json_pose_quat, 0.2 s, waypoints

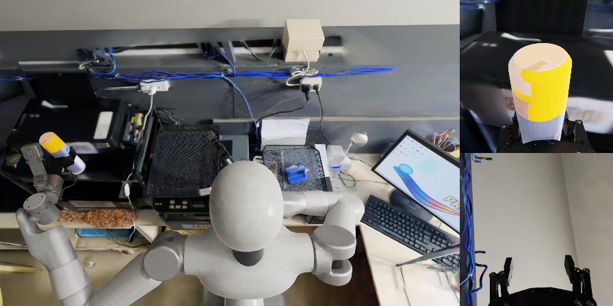R 344 113 583, 59 57 57, -66 -7 75, 69. L 352 658 475, 93 24 -26, 26 -97 2, 53. Camera -165 36 1277, 54 2 -84, 1 -100 -2
{"right": {"position": [0.344, 0.113, 0.583], "rotation": [0.506, 0.088, 0.455, 0.727], "gripper": 0.069}, "left": {"position": [0.352, 0.658, 0.475], "rotation": [0.071, -0.786, -0.110, -0.604], "gripper": 0.053}}

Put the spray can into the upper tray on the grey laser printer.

{"right": {"gripper": 0.070}, "left": {"position": [0.313, 0.636, 0.517], "rotation": [-0.030, -0.729, -0.140, -0.669], "gripper": 0.012}}
